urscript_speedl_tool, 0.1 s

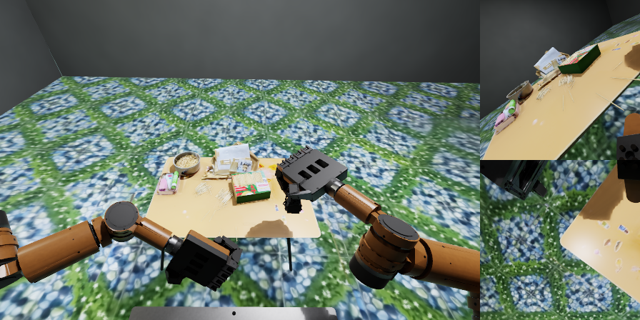R 166 556 473, 0 100 0, -9 0 -100, 25, tips -96 -79 144, -87 -102 145, -63 -118 143, -37 -90 43, -19 -109 35. L -52 687 364, 15 52 84, 99 -14 -10, 25, tips -96 80 143, -86 101 142, -65 120 140, -37 91 43, -18 109 35. Base. Camera 701, 1 65 76, 100 -2 0

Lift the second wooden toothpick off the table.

speedl(in_tool([0.000, 0.000, 0.000, 0.00, 0.00, 0.00]), a=5) # right
rq_move(212) # right
set_thumb([0.000, 0.000, 0.000]) # right
set_index([0.000, 0.000, 0.000]) # right
set_middle([0.000, 0.000, 0.000]) # right
set_ring([0.000, 0.000, 0.000]) # right
set_little([0.000, 0.000, 0.000]) # right
speedl(in_tool([-0.049, -0.012, 0.021, -0.45, 0.55, 0.71]), a=5) # left
rq_move(214) # left
set_thumb([0.000, 0.000, 0.000]) # left
set_index([0.000, 0.000, 0.000]) # left
set_middle([0.000, 0.000, 0.000]) # left
set_ring([0.000, 0.000, 0.000]) # left
set_little([0.000, 0.000, 0.000]) # left
set_base([0.000, 0.000, 0.00])
